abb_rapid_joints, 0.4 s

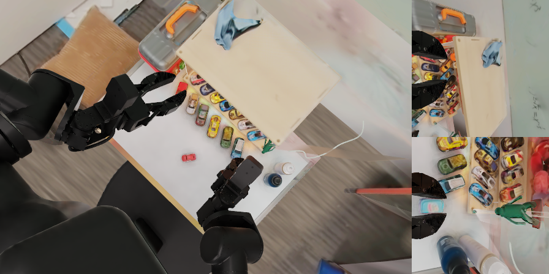R joints 4 -19 50 -94 -46 25 -48, 291 -34 43, 54 6 -84, 12 -99 0, 26. L joints 18 76 -54 -135 46 -15 54, 278 219 268, 83 -11 -55, -12 -99 2, 36. Camera 208 26 1097, 6 7 -100, 74 -67 -1
T_ROB_R: MoveAbsJ [3.6,-19.0,50.5,-94.1,-45.7,25.1,-47.7], vmax, fine, tool0;
T_ROB_R: g_MoveTo 25.8;
T_ROB_L: MoveAbsJ [18.2,76.3,-54.1,-134.8,46.2,-15.3,54.1], vmax, fine, tool0;
T_ROB_L: g_MoveTo 36.4;

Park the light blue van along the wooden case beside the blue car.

T_ROB_R: MoveAbsJ [-0.7,-17.6,49.6,-90.6,-46.5,27.2,-45.3], vmax, fine, tool0;
T_ROB_R: g_MoveTo 14.8;
T_ROB_L: g_MoveTo 37.0;
